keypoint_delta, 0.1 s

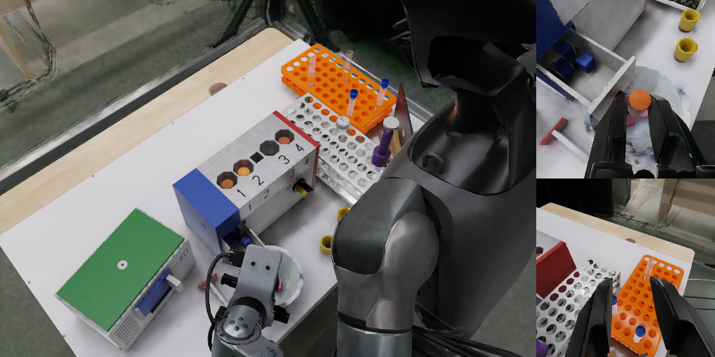R 222 530 645, -89 38 27, 29 2 96, 30. L -3 688 273, 24 60 77, 95 1 -30, 16. Camera 773, 0 84 55, 100 0 0

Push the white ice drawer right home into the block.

R500500500499500496501500504 L500499507478499508508500497
